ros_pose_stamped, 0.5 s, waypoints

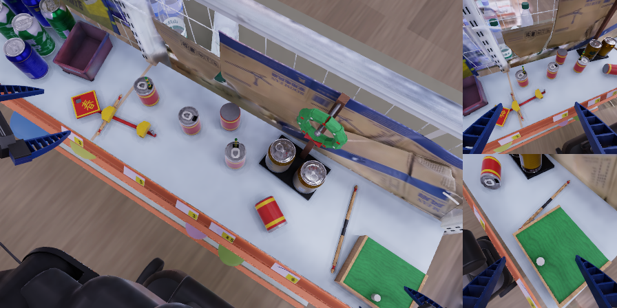R 287 -320 91, 39 52 -76, 80 -60 0, 102. L 238 419 277, 75 -33 -57, -37 -93 4, 102. Camera 201 4 843, 25 15 -96, 52 -85 0
right_pose: {position: {x: 0.2869, y: -0.3195, z: 0.0913}, orientation: {x: -0.839, y: -0.417, z: -0.312, w: 0.156}}
right_gripper: {position: 0.1022}
left_pose: {position: {x: 0.2383, y: 0.4187, z: 0.2770}, orientation: {x: 0.873, y: -0.157, z: 0.450, w: 0.105}}
left_gripper: {position: 0.1022}

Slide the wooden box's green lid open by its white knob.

right_pose: {position: {x: 0.2876, y: -0.3175, z: 0.0858}, orientation: {x: -0.838, y: -0.424, z: -0.306, w: 0.156}}
right_gripper: {position: 0.0970}
